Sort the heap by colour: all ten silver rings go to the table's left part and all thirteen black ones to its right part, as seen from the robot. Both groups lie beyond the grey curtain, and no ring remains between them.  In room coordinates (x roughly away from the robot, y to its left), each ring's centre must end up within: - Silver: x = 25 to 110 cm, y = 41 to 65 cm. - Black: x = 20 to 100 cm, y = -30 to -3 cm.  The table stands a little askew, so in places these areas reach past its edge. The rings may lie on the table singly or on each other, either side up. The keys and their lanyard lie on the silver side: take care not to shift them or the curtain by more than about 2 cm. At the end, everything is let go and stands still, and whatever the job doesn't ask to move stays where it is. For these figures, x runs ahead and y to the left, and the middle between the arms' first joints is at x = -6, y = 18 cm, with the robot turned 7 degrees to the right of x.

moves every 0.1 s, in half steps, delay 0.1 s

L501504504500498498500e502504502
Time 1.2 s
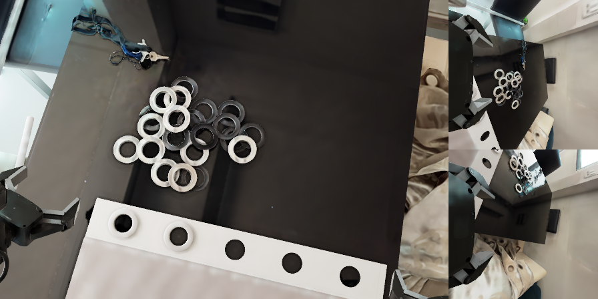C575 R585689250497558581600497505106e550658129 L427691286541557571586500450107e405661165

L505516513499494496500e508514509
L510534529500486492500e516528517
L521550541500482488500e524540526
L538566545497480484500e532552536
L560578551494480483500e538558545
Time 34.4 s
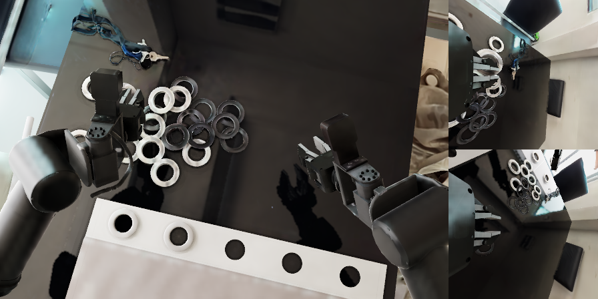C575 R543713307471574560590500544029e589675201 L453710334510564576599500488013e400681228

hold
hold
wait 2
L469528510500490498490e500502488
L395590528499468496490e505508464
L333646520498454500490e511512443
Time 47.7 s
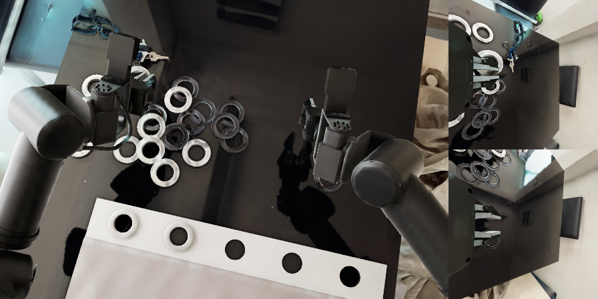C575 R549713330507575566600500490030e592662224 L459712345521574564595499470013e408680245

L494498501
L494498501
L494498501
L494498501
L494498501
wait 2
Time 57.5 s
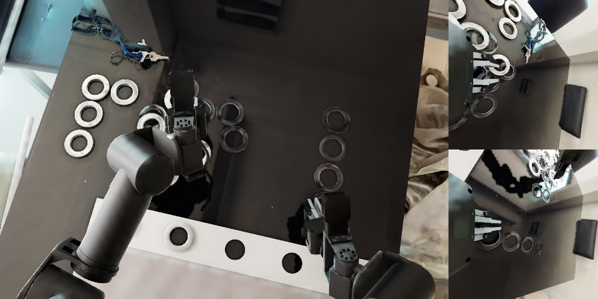C575 R549736280492574566599500512010e605660185 L480732338496574567600500506030e436689234

hold
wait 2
R500508500 L497514525
R500514500 L493530553
R500514498 L492522551
R499514496 L492514530e474486540
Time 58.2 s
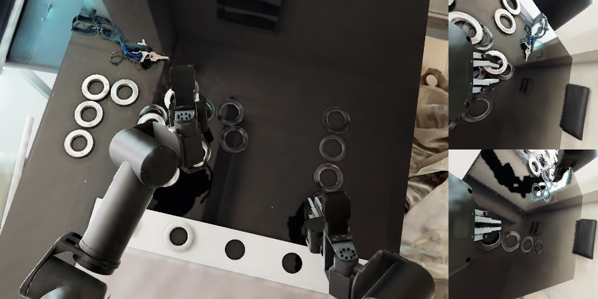C575 R549737280492574567599499512010e604660185 L481736343497574567600499506030e437688237

R499514496 L491516518e464488534
R497512495498500500514 L484512513501500504471
R497506495498500500509 L491504506500500502471
R497504496498500500506 L493498504500500502483
R499504496 L493498504500500502488
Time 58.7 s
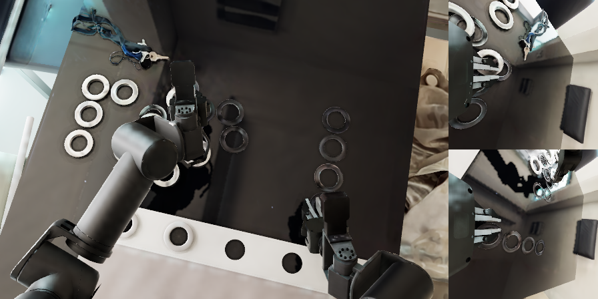C575 R549739280492574567599500512018e604661185 L481739346497574567600499506013e434687242

R499504496 L493498504500500502488
R499504496 L493498504500500502488
R499488496 L495484503
R500470498 L496468501
R495440507502490500512 L480438492502490500490
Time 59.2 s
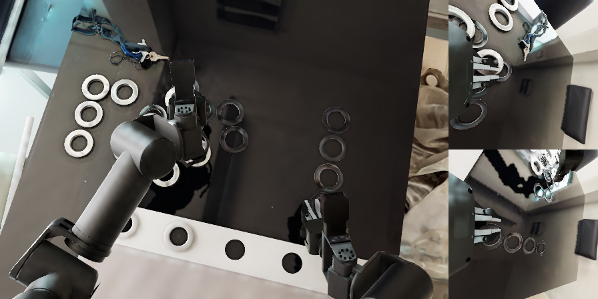C575 R548738279492575566599500512018e605660185 L480737346496575566600500506013e433687242

R488422513502480500512 L459420480502482500490e467502490
R482418520504472499508 L443424463502474498490e461506478
R478424523504468499500 L425432452502468502490
R478428523502466500500 L425438444500480500490
R477428525502466500500 L427436444
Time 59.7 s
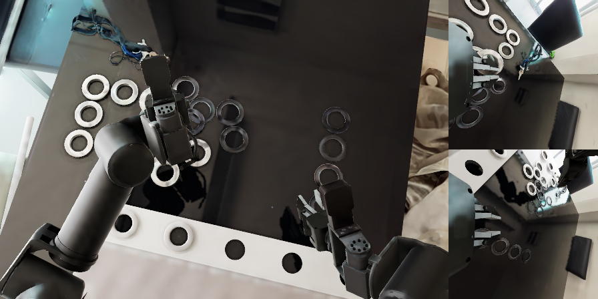C575 R543721281476575562594501535029e610652189 L466719337482574564597501525013e427688237

R490454519504482499500 L449460470e454498477
R500480512504496499500 L480488494e474496495
hold
hold
hold
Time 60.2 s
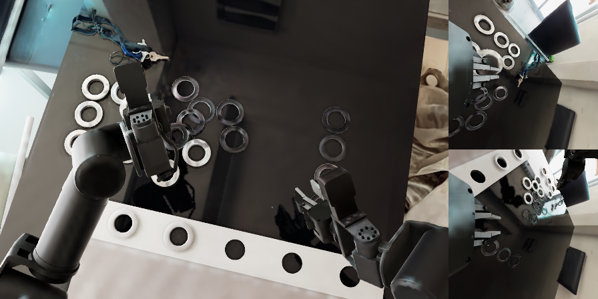C575 R541714284470574560589500545029e612649192 L459713332482574564596500527013e420688232

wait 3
L491508494e493502487
L469530480499498496490e484504460
L440558459498496492490e470504424
L409574437499494494490e458500394
L387578419498494498490e452488375
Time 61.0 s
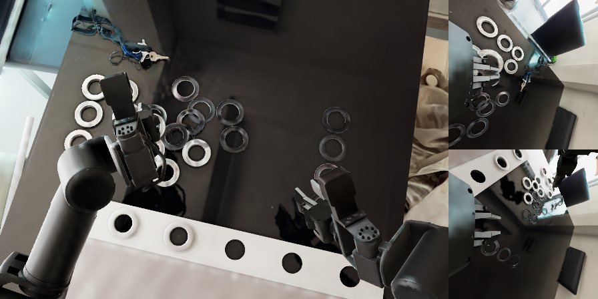C575 R541714284470574560589500545029e612649192 L451720327484575565596496528013e416688223

L375570407e449474372
L374554406499500504490e450462376
L386534413500502508490e455456391
L411520426498504509490e466458417
L445508452499502506490e479470449
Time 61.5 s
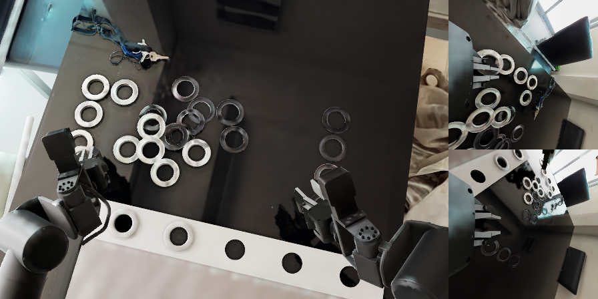C575 R541714284470574560589500545029e612649192 L423733307483574565596498527013e405682195

L475502479e491486477
L495500495
hold
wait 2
R498504509502502500500e495508505
R492518532502506500500e481532518
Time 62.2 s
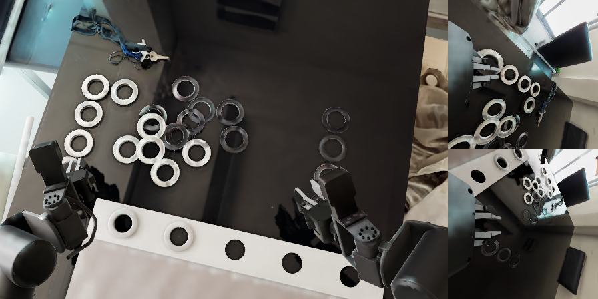C575 R541714285470574560589500545029e611651193 L418734303482574565596500527013e403678189

R480538561502512502500e459562537
R464554581501516504500e438582554
R443562587499518504500e420588566
R424562585498516502500e407580572
R407556574498510500500e401568574
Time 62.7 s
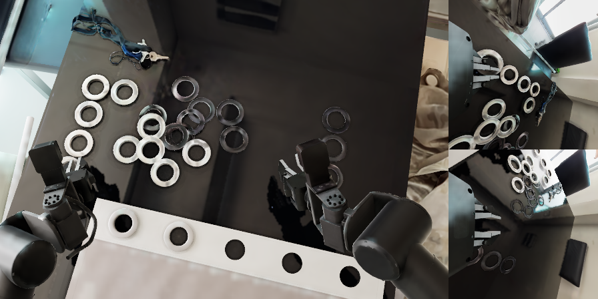C575 R533725303477573565594500533029e598666204 L418734303482574565596500527013e403678189

R404546559498506500500e403550565
R417534542496504501500e421534551
R446520524e448518533
R477508509e478506513
R496504501
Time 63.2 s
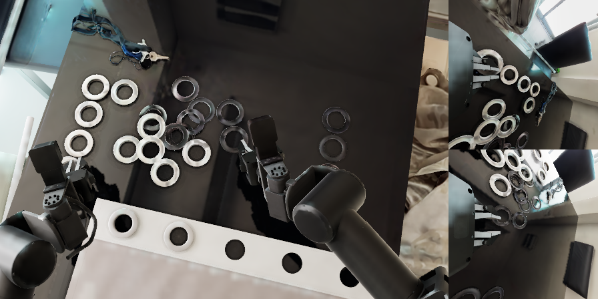C575 R515733314480574564596501529029e579676218 L418734303482574565596500527013e403678189

hold
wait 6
R491512526 L500512500
R484526552 L500522500
R487522548 L502524498
R495520526 L502516500e487496507
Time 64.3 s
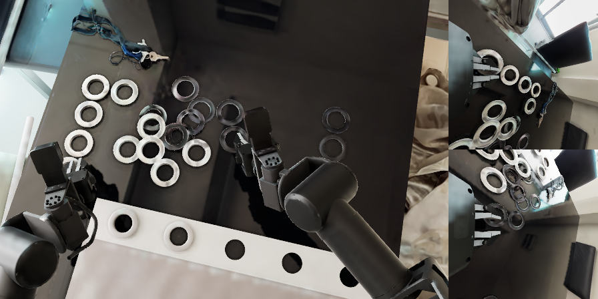C575 R513737321480574564596501529029e575676222 L418736303482574565596500527013e403678189

R497522515 L502512502e483494508
R497514507500500500470 L500508498498502500514
R498502502500500500470 L501506496498500500509
R500502498500500500482 L500502498500500500506
R499504496500500500491
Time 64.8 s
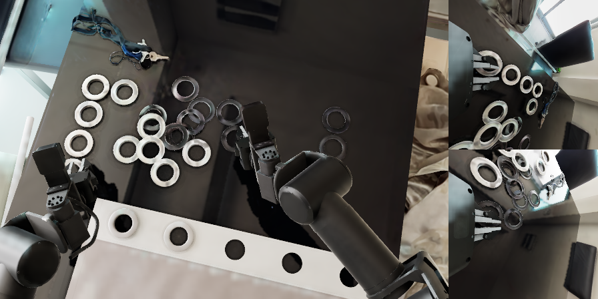C575 R512740324481574565596500528010e572676224 L418738303482574565596500527021e401677190

R499504496500500500491
R499502496498500500491
R499486496 L500486500
R500470498 L500470500
R524440507502510500491 L520440510500510502509
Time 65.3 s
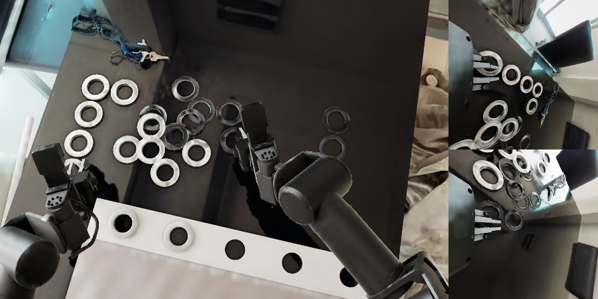C575 R512739323481575563596500529010e573676224 L419736303482574565596500527021e400677191

R547418511502520500491 L541422518500518502509
R574418513502528502491 L565416536504528499506
R590428512502532502491 L578424541504534499500
R600432510502532500491 L585428544502534500500
R596430511502528500491 L589428543502534500500
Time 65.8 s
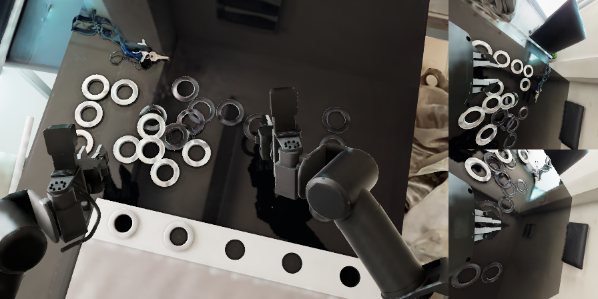C575 R528721324495575566600500508010e577675221 L433720308497575566600500505029e396678200

R557458509502516500491 L551452530504520499500
R520484506 L515480515504506501500
hold
hold
hold
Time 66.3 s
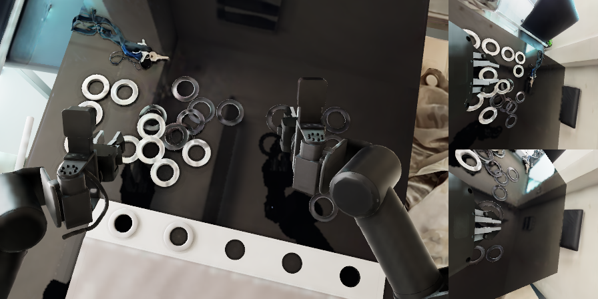C575 R538715325502574567600499498010e581674219 L442713312505574567600500493029e396680210

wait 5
R527518494498506502491e509502484
R600560479497520507491e530504447
R688604453497534505491e552502406
R736616425495538497491e562492387
R719592416496532493491e556482396
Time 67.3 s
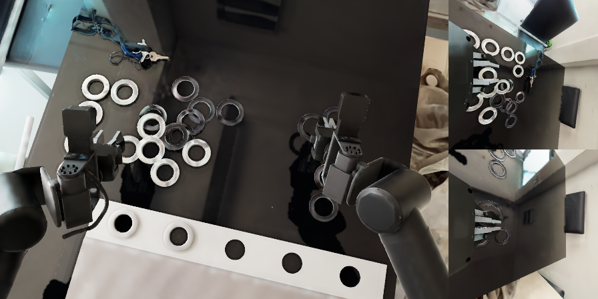C575 R562727320509574566598503482010e586675209 L442712312504574567600500493029e396680210

R650554436501520494491e537482431
R565522468499508496491e516490468
R514508491
hold
hold
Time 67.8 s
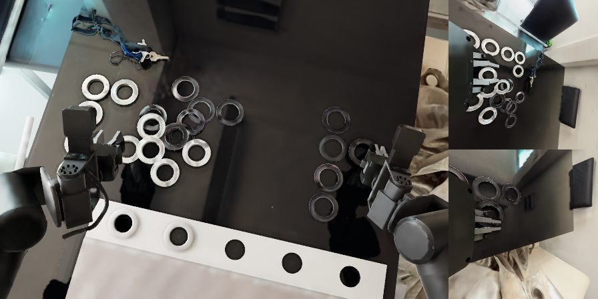C575 R588737310520575564596500471010e593672196 L442712312504574567600500493029e396680211

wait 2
L510506500500502498500e502502500
L542526497500510498500e511508506
L584552493497518496500e525516511
L623568481495528495500e536522517
L647572470495534495500e545524519
L653566458497536496500e547522519
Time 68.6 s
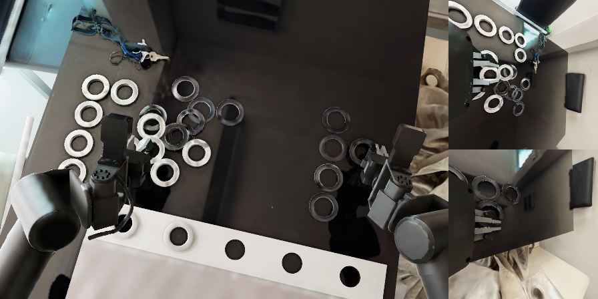C575 R588737310520574564596500471010e593672196 L459723311515575565597500477029e401682213

L648556453500536498500e542520516
L621542454500532498500e535516513
L579522467500522498500e524510507
L536508486500508498500e513504501
L513502495
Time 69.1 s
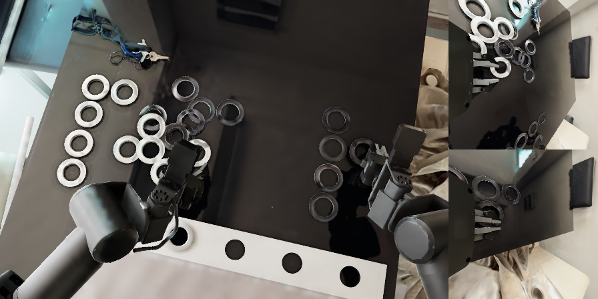C575 R588737310520574564596500471010e593672196 L486733302530574560589501454029e408686217

L508500498
L508500498
L506500499
L506500499
L504500499
hold
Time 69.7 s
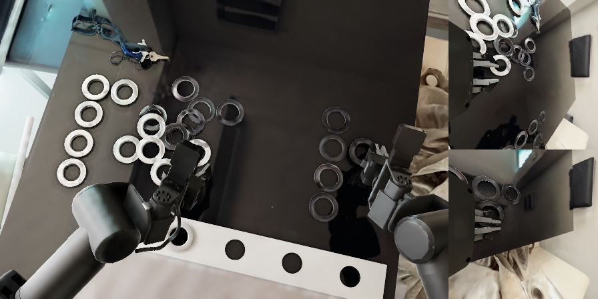C575 R588737310520574564596500471010e593672196 L487733302531574559588500453029e409686217

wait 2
R500506500 L513514524
R500512500 L524528548
R498512498 L521522545
R498510500 L513518524
R500510500 L509520512
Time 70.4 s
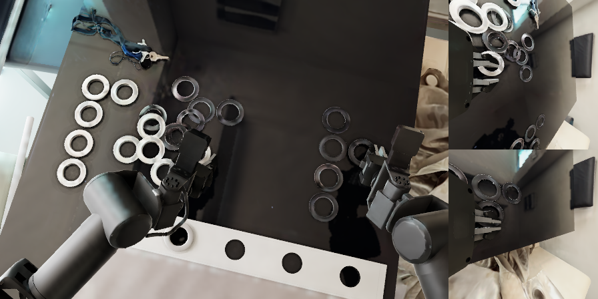C575 R588738310520574564596500471010e593672196 L490738309531574559589500454029e413688222

R500506500500500500514 L505512505500500500471
R500502500500500500509 L502502502500500500471
R500500500500500500506 L500500500500500500483
L500500500500500500488
L500500500500500500488
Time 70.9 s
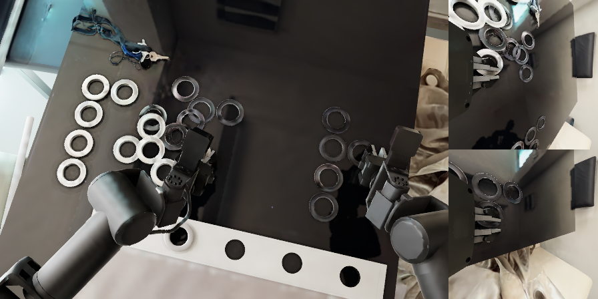C575 R588740310520575564596500471018e593672196 L491740310531574559589500454013e414688223

L500500500500500500488
R500484500 L500484500
R500468500 L500468500
R480440504502490500512 L479438506502492500490
R460422506502482500512 L457420511502482500490
R433420512502472500508 L430422517502472500490
R415426515502466500500 L414430518502466500490e503502475
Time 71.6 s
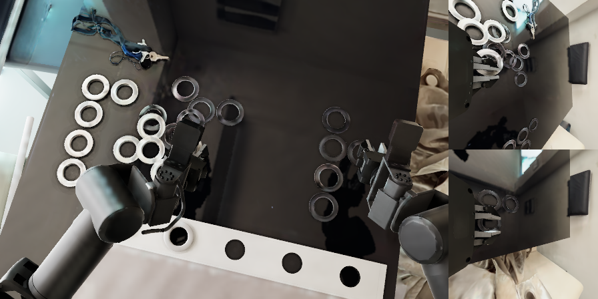C575 R581727311514575565598500480028e596670197 L485727311525575562592500462013e415688221

R405430514500464500500 L404434518500464500490e500500480
R405430514500464500500 L404434518500466500490
R447456511502480500500 L443460512502480498490
R485484505502494500500 L482488504502494498490
hold
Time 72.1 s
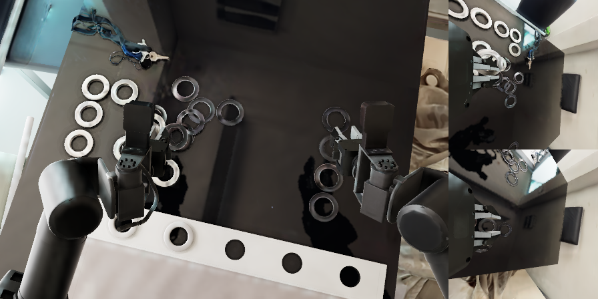C575 R562713314497574567600500504030e598667204 L466714315510574566599500486013e418689217

hold
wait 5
L468516513498490500490e493498495
L387556538496470499490e476494484
L285596557494448499490e455486472
L212606547495436503490e444480467
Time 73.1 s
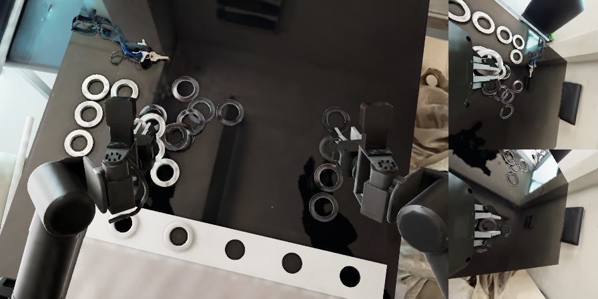C575 R562713313497574567600500504030e598666203 L452720320503575566600497500013e415688215

L209582525500442508490e447480470
L291546505502462510490e463484479
L405516497501484506490e483492489
L477504499
L494500501
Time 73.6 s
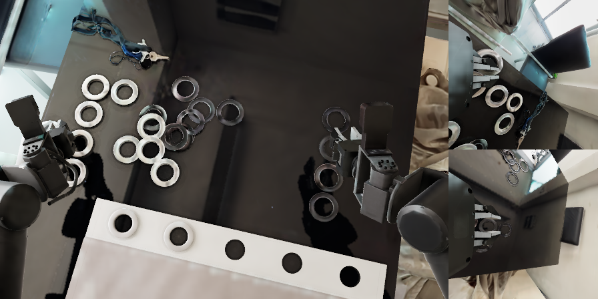C575 R562713313497574567600500504030e598666203 L405734325478574563594499533013e407685209

L494500499
L496500499
L496500501
L496500501
hold
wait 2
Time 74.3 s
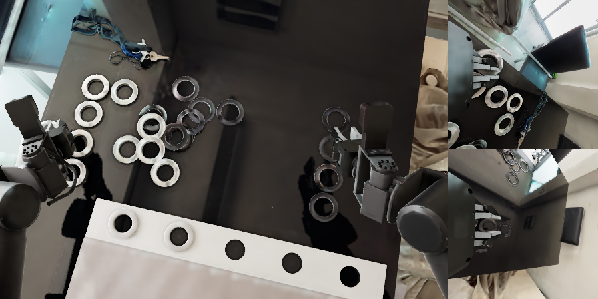C575 R562713313497574567600500504030e596667205 L404734325478574563594500533013e407685209

hold
R484514511500500502500e488510511
R436548538499496506500e457530540
R368578564498488509500e418546576
R311588574497478507500e388544601
R286572569500472500500e377530605
R303546553503472495500e386512591
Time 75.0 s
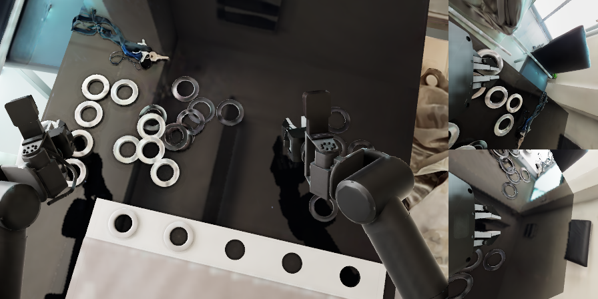C575 R534730326488575565599502515030e582674218 L404734325478574563594500533013e407685209

R366520532503478495500e424500559
R446504515502490498500e469496527
R493498507
R501498504
hold
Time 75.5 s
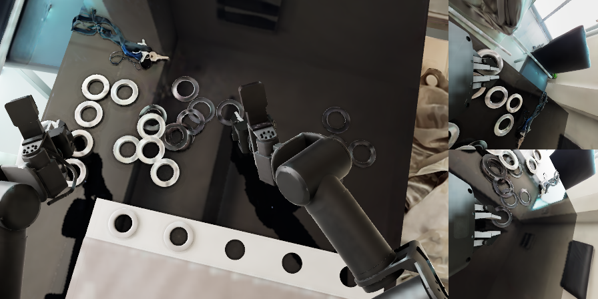C575 R512734331482574564596500528030e567675230 L404734325478574563594500533013e407685209

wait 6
R493514526 L500512500
R486528552 L500522500
R490522541 L502520500
R496518521 L502514498
R499522513 L502510500e485494499
R497516505500500500470e497490513 L502508498500500500514e485494499
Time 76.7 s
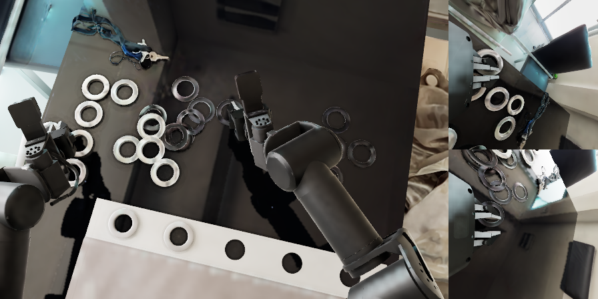C575 R510739340482574565596500527030e561673235 L404738325478574563594500533013e407685210

R498504502500500500470e504492509 L499506496498500500509
R506504499498500498482 L501504496500500498506
R505504497498502498491
R504504497500500498491
R502504498500500500491
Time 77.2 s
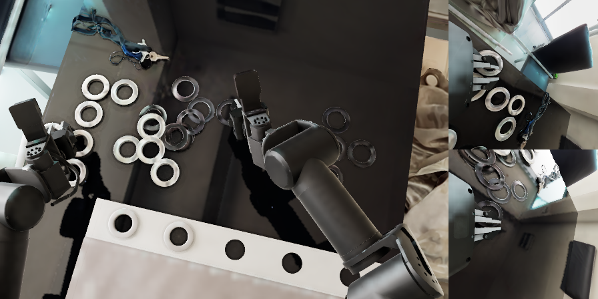C575 R509740341482574565596500527010e561672237 L404739325478574563594500533022e405684210

R501488496 L500484500
R502472498 L502468500
R522440499500510500491 L521440502500510502509
R545418499500518500491 L544422503500520502509
R571418500502526502491e545496482 L569418506502528502506
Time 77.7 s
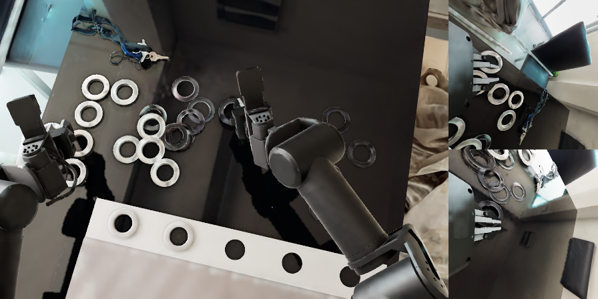C575 R513732339485575564597499523010e564672235 L408731324481575563596500528027e404684210

R589428494502534502491e546500476 L587424506502532500500
R596432492502530500491 L595430507502534500500
R592432489502524502491 L595430507504536499500
R556458496502514502491 L557456507504520499500
R518486500 L515482505
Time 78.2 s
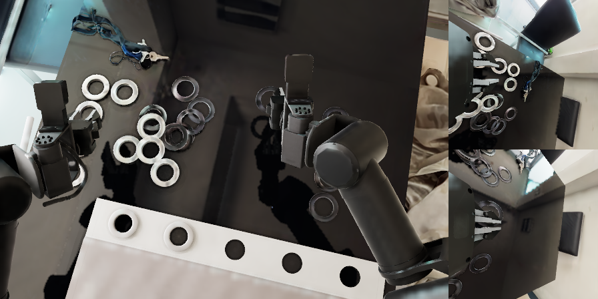C575 R534715337501574567600500498010e574672230 L429714325500574567600500501030e401683217

hold
hold
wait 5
R531518500498504500491e511500492
R609562494496518503491e539498470
R708602479496532501491e569494441
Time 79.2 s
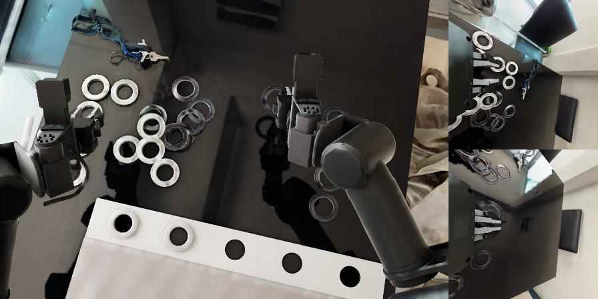C575 R539717337502574567600502495010e577671228 L430713325500574567600500500030e401683218

R767612457497536496491e583486426
R757586447501532494491e573480430
R679550457501520494491e548482453
R575520478499508496491e519492482
R516502497
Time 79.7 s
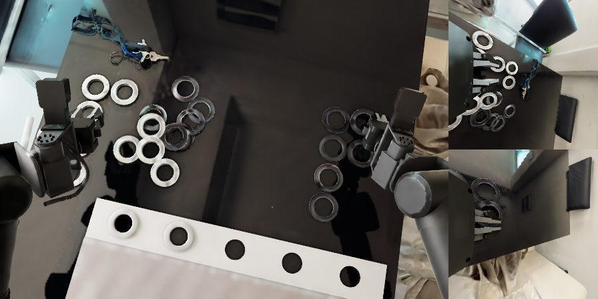C575 R591736328518575564596500472010e592668214 L430713325500574567600500500030e401683218

hold
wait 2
L509508496498504502500e500500498
L536530478499510504500e497498486
L572556454499518506500e495496466
L602578420495526507500e492494451
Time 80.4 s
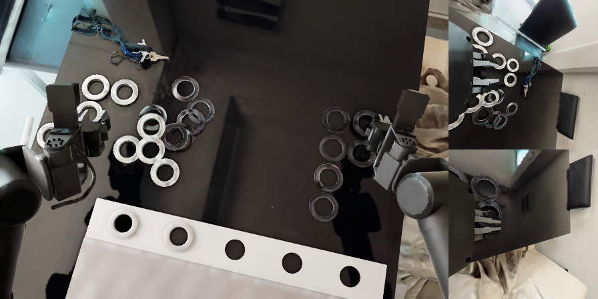C575 R592737328519575564596500472010e593668214 L435716323502574568600501496030e401683215

L621580395495532503500e489490445
L628570380498536498500e488486441
L621556375497534496500e486484444
L599538388497528496500e489484457
L562520426499518496500e490488473
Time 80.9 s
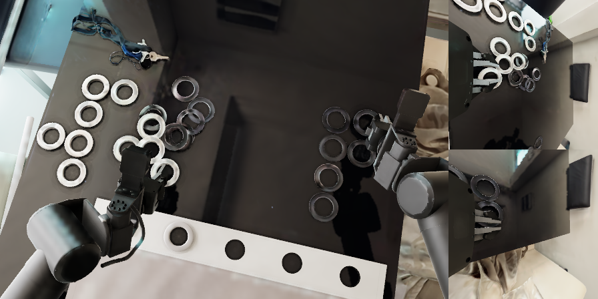C575 R592736328519574564596500472010e593668214 L465732297519574564595501470030e400681203

L523510465498508498500e494494489
L500504490
L496502499
L494502501
L494502501
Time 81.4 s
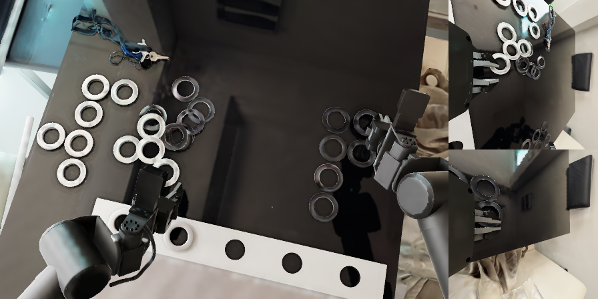C575 R592736328519574564596500472010e593668214 L471733291524574562594499465030e400680200

L494502501
L496502501
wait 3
R500508500 L509514525
R500514500 L518528549
R496514499 L520522545
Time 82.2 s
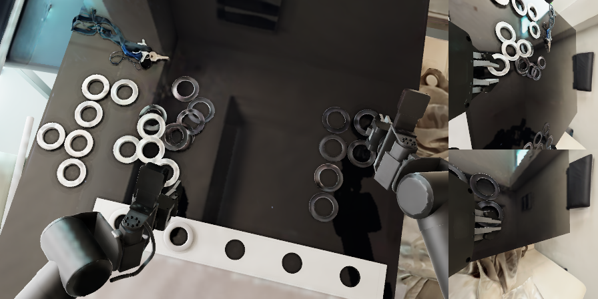C575 R592737328519574564596499472010e593668214 L471736294523575562593500464030e400681202

R496510499 L517516523
R498510498 L513518514
R498508498500500500514 L509512506500500498470
R498506498500500500509 L507502503502500498470
R496504499500500502506 L508498500502500498483
